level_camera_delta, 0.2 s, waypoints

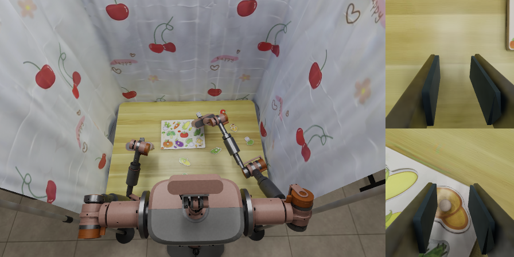R 25 1331 791, -27 80 53, 88 -2 47, 26. L -313 1292 564, -1 94 34, 100 0 2, 25. Camera 1382, -1 88 48, 100 1 0

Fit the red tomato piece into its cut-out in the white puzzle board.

R532507515500517499500 L500500500500500500501
